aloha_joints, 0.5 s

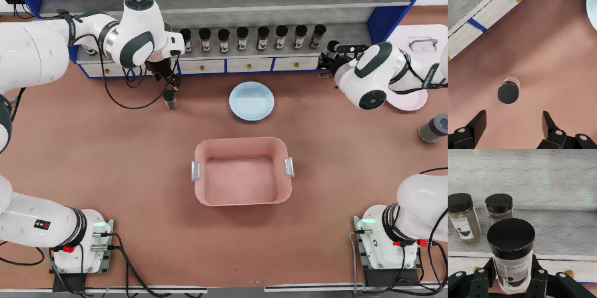R joints -30 11 45 -136 -147 153 149, 600 -368 179, 85 5 -52, 5 -100 -1, 44. L joints -13 11 -20 -120 5 130 0, 484 228 184, -1 0 -100, -59 -80 1, 72. Camera -88 27 1045, 35 0 -94, -1 -100 -1
[-0.224, 0.192, -0.344, -2.101, 0.096, 2.265, 0.008, 0.81, -0.524, 0.200, 0.792, -2.370, -2.557, 2.670, 2.604, 0.49]

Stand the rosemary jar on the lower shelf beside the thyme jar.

[-0.207, 0.240, -0.352, -2.100, 0.130, 2.307, 0.202, 0.81, -0.614, 0.293, 0.785, -2.259, -2.673, 2.709, 2.584, 0.05]
